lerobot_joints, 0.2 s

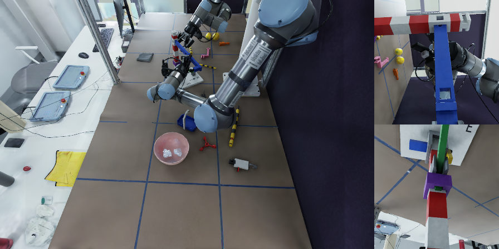R joints 26 -60 114 -61 81 212, 468 -18 296, 57 51 -64, -67 74 0, 59. L joints -50 -126 -69 -241 -137 -140, 389 170 351, -37 -93 -1, 0 -1 100, 26. Camera 360 1117 1016, 3 -58 -82, -100 -4 -2
{"right_j1.pos": 26.5, "right_j2.pos": -59.7, "right_j3.pos": 114.1, "right_j4.pos": -60.6, "right_j5.pos": 81.3, "right_j6.pos": 212.2, "right_grip.pos": 68, "left_j1.pos": -49.5, "left_j2.pos": -126.3, "left_j3.pos": -68.9, "left_j4.pos": -241.0, "left_j5.pos": -136.6, "left_j6.pos": -140.2, "left_grip.pos": 30}

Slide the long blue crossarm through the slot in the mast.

{"right_j1.pos": 26.5, "right_j2.pos": -59.7, "right_j3.pos": 114.1, "right_j4.pos": -60.6, "right_j5.pos": 81.3, "right_j6.pos": 212.2, "right_grip.pos": 68, "left_j1.pos": -49.4, "left_j2.pos": -127.6, "left_j3.pos": -67.7, "left_j4.pos": -240.9, "left_j5.pos": -136.6, "left_j6.pos": -140.0, "left_grip.pos": 0}
